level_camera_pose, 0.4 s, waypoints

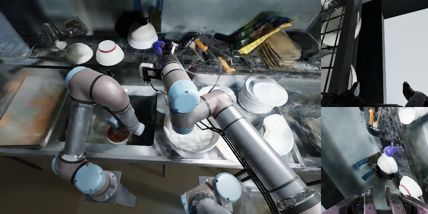R 0 431 544, -20 26 94, -46 83 -32, 27. L -323 700 695, -34 -88 33, -6 -33 -94, 87. Camera 1002, 0 83 55, 100 1 0
R500608386480526594454583468027 L419675424466412533494467406087

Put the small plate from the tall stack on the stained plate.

R500608386480526594454583467027 L419674422466412532494468405087
